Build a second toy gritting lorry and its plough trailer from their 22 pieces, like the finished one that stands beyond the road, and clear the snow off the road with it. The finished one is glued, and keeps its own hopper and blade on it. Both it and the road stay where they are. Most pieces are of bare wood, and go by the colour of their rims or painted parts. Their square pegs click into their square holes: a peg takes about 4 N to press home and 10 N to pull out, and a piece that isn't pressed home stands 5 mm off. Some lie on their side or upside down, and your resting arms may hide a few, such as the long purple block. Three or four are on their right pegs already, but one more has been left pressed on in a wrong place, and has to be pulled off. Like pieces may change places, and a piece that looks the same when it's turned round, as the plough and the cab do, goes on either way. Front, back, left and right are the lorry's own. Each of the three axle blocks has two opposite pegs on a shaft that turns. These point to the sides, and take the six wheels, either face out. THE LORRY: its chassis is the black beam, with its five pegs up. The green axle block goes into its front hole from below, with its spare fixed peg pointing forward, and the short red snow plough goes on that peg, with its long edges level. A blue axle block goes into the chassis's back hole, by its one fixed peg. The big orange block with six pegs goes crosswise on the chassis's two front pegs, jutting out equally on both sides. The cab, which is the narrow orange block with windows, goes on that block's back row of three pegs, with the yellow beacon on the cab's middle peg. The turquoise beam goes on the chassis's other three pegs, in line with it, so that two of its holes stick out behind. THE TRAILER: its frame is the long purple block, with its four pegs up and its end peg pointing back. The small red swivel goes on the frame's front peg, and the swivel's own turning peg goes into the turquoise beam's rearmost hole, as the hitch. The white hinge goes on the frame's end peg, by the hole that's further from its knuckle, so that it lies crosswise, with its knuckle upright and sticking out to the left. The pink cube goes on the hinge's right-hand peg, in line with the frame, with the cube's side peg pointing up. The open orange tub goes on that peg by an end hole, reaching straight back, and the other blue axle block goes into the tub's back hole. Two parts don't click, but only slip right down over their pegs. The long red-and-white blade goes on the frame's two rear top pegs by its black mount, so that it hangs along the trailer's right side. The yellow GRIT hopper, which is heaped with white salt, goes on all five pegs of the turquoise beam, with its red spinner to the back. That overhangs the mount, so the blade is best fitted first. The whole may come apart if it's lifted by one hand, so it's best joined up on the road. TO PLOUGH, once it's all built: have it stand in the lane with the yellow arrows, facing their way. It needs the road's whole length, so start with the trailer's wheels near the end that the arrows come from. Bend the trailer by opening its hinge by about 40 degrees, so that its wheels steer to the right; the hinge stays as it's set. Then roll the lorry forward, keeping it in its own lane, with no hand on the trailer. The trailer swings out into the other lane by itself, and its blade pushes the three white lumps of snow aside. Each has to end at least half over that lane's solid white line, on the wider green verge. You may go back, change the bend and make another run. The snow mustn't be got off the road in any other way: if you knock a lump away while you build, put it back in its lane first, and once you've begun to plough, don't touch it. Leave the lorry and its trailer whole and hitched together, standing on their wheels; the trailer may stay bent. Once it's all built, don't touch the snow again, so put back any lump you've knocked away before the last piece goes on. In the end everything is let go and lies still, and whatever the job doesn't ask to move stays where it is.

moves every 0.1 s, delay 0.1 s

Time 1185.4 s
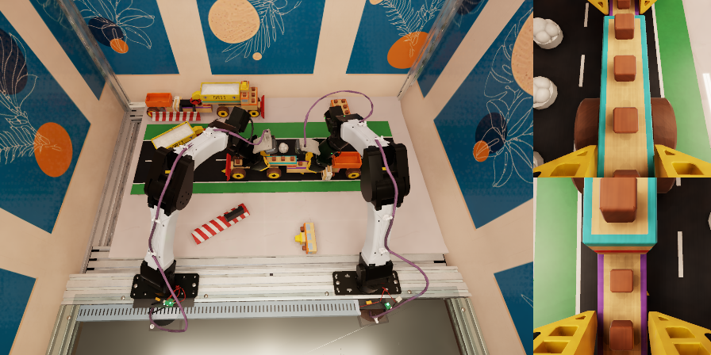C560 R537723393449586499499501600031 L503717392569572501500501400031

R501504498 L499506498
R501504498 L499506498
R501504498 L499506498
R501504498 L499506498499500501535
R501504498 L499505498499500501535
R501503498 L498506498499500501529
L495509497498499503500
L494511496497499505500
